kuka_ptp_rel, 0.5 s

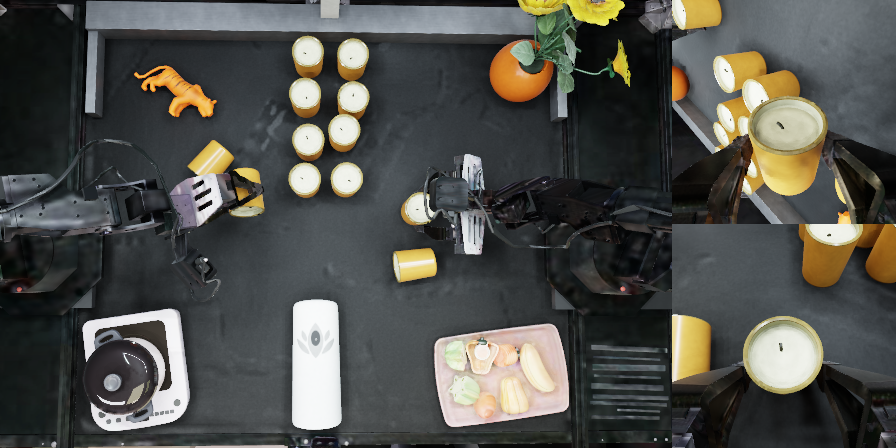R joints -23 -5 65 -58 -18 42, 73 -156 30, 0 66 -75, 100 -1 -1, 49. L joints 13 -15 56 -1 4 89, 82 126 112, 17 -68 -71, -22 68 -70, 49. Camera -9 6 856, 7 -3 -100, 0 -100 3

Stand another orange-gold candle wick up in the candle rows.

R: PTP_REL {A1 0.15, A2 0.07, A3 0.04, A4 0.52, A5 0.02, A6 -0.42}
R: GRIP(6.8)
L: PTP_REL {A1 -0.33, A2 4.75, A3 1.07, A4 21.75, A5 -14.52, A6 -39.75}
L: GRIP(5.6)
